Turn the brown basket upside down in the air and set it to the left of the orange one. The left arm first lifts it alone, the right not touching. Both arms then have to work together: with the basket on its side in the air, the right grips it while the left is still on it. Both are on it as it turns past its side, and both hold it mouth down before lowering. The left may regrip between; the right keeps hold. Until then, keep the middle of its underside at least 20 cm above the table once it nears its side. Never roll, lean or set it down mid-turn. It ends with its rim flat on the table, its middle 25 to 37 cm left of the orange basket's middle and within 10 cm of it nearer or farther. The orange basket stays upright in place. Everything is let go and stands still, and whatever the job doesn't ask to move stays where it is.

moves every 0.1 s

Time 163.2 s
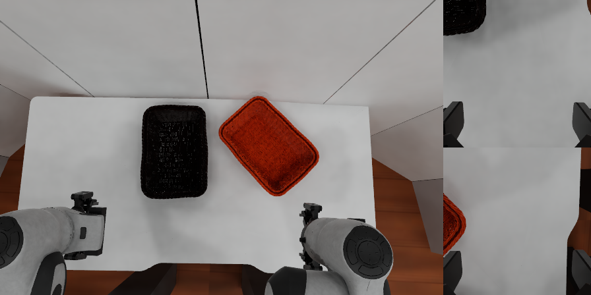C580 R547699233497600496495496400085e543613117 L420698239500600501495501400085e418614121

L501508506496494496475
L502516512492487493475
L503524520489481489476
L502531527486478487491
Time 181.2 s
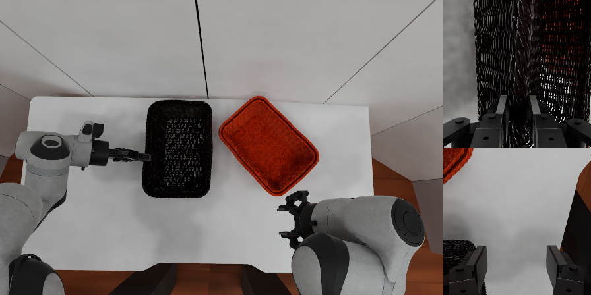C580 R534698241461592494505495400047e550609128 L440747285588547496547412499015e409628211

L499501502
L499501502
L499501502
R492499504499498507500 L499487502
R485499509499496513500 L499473502
R480499512498495517500 L500459501
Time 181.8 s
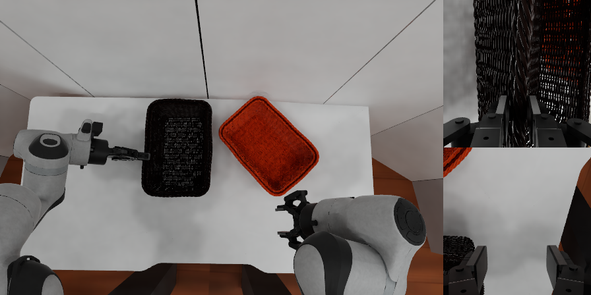C580 R533698241456590494507496400047e551609129 L439744286588547496547412499015e409627210

R480500514498496518500 L500449500
R481501515497496517500 L500445498
R484501513498497513500 L500456496
R483499513498496513500 L500459493496499500490
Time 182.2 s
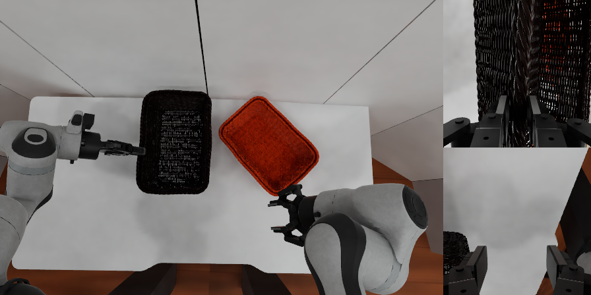C580 R529698244445583490511496401047e552607136 L439728287588548495548412499015e410621203

R482498513498496514500 L500460491492498501490
R481497513498496516500 L500458490489498502490
R485498512498497514500 L500465492491498502490
R485499512498497514500 L499462492491498502490
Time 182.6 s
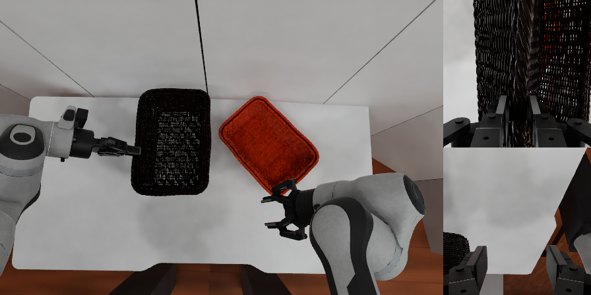C580 R525698246436576487515495401047e552607142 L439717285587549492549414509015e411617196

R483498513499497514500 L498459492490498503490
R481497514499496516500 L497456492488498503490
R484498512499497513500 L498463494490499503490
R485498513499497514500 L497462493489498503490
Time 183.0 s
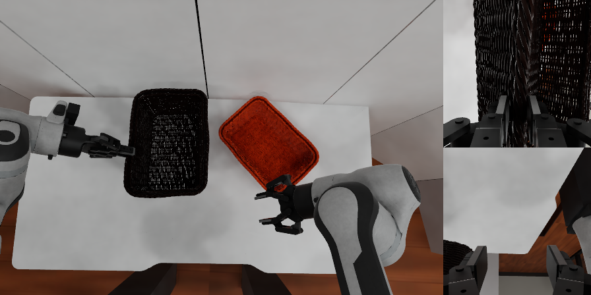C580 R521698248429569484518496402047e552606148 L438706283585551488552417518015e411614191

R484498514499497514500 L497461491488498503490
R482497515499496516500 L496458488485498503490
R486498513499497513500 L497466491489499502490
R485499515499497514500 L495465489488498503490
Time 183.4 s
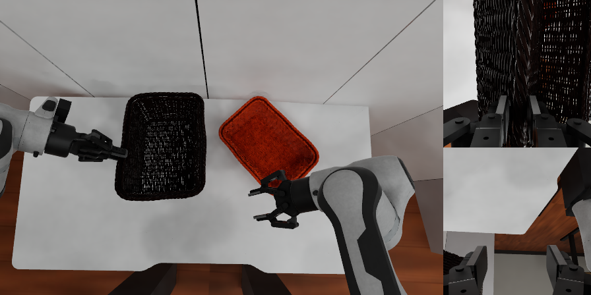C580 R518698250423560481522497402047e551606155 L437694280584552482555422531015e412612187

R483498516499497516500 L494464487486498504490
R482497516499497517500 L493464485485498504490
R480498518499496519500 L491461482482497504490
R478499520499495520500 L489460480480497505490
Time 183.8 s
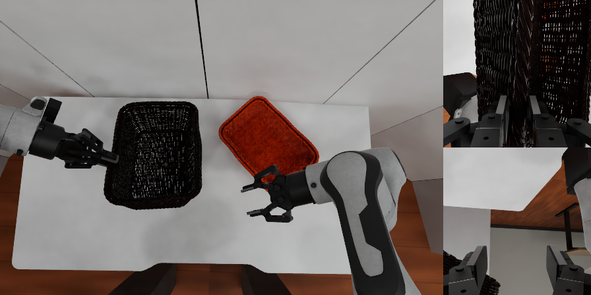C580 R512697253415547477526499403047e550607165 L434682274581552474558433546015e412611183

R482499518499496517500 L491470485484497503490
R481500520499496518500 L490475484483497504490
R480499521499496520500 L490478482480497505490
R477497523499496522500 L490483480476497505490
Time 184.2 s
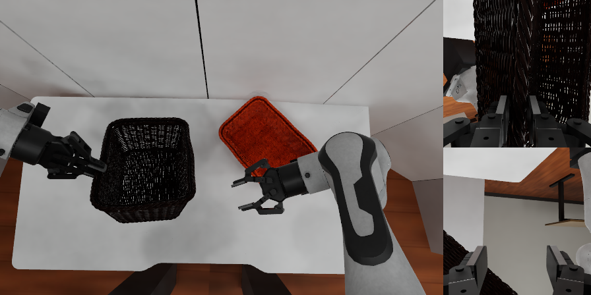C580 R507697256409531471531502405047e547610177 L431674268579551466560448561015e411610182

R477498524499495524500 L489485480475497506490
R477499525499495524500 L489490484475496506490
R476500525499495524500 L490494487475496506490
R476500526499495525500 L492497494474497505490
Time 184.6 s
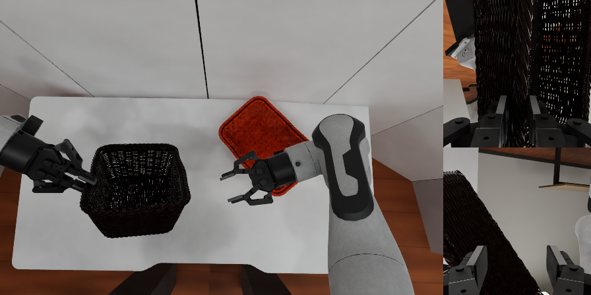C580 R499696261407511466535506407047e543616191 L428669260577547457560471575015e411611182

R477499526499495525500 L494499499473497505490
R480498525500496524500 L497502507475498504490
R483497523500497522500 L498504512478498504490
R487496521500497520500 L500504514481499503490
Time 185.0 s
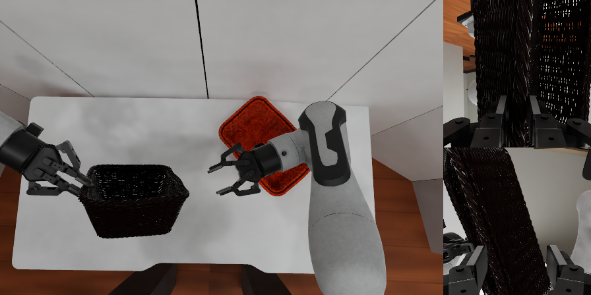C580 R493697264408493461538511408047e541624202 L426669259576541449558492581015e410612187

R493495517501499515500 L501503513487499501490
R495494516501500513500 L502501513490499500490
R496492515501500512500 L504500513491499500490
R495491514501500513500 L505499513491499499490
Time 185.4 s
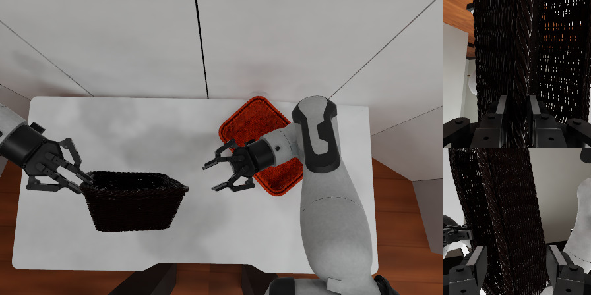C580 R490698267411483458541514410047e540630209 L426670261575537445557507582015e409615192

R495492514501500513500 L506499514491499499490
R494493515501501513500 L507499515491499499490
R495495514501501512500 L507500515492498498490
R498495512501501510500 L508500513494499497490
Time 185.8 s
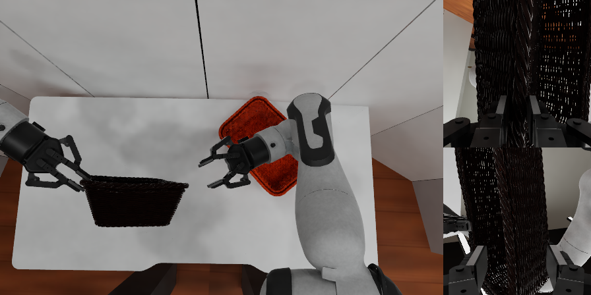C580 R487697269413477456541516410047e540633212 L425670262574535443556516582015e408616195

R501495511501502508500 L508500512497499496490
R502493510501502507500 L508499510498499496490
R503492509501503506500 L508498510499499496490
R503492509501503506500 L508498509500500496490
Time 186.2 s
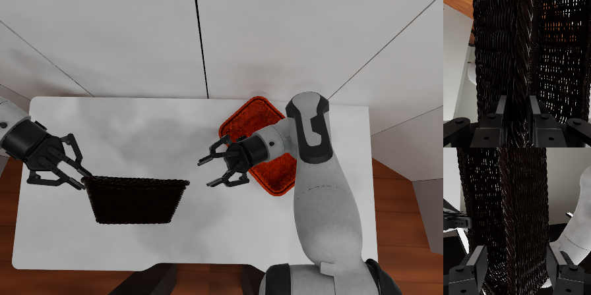C580 R487697270414474456541518410047e540635213 L426669263575533443555517582015e408617196

R503494507501502505500 L506499508500500496490
R502497505501501503500 L503501506
R500500502 L501501503
R498501501
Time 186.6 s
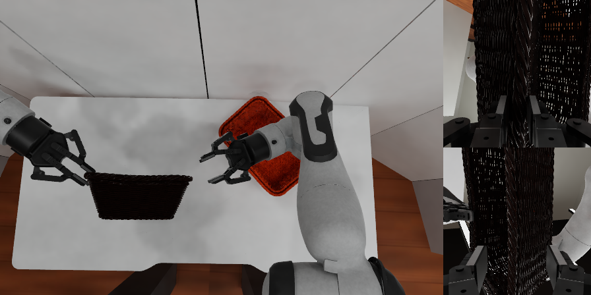C580 R488696271414472457538520410047e542636214 L427670265576531442556516581015e408618198

R498501499
L499499499
hold
hold
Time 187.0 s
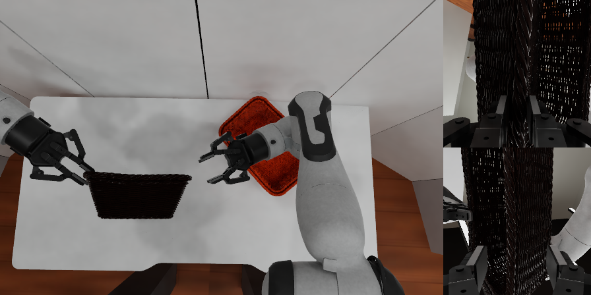C580 R488696271414471457539520410047e542636214 L427670265576531442556516582015e408619199

hold
hold
hold
hold
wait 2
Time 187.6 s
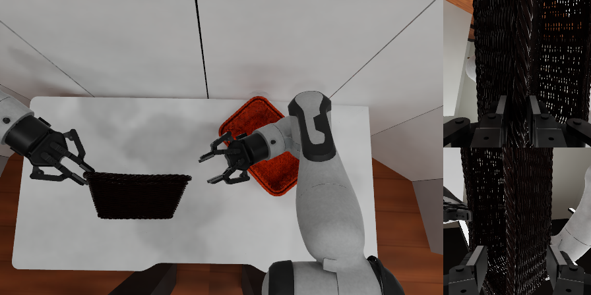C580 R488696271414471457539520410047e541636214 L427669265576531442556515582015e408619199

hold
hold
hold
hold
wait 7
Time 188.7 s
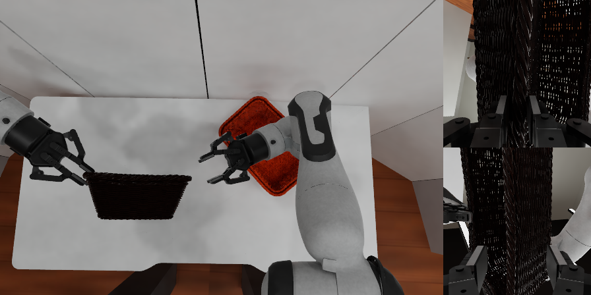C580 R488696271414472457539520410047e541636214 L427669265576531442556515582015e408619198

hold
hold
hold
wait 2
R488492495
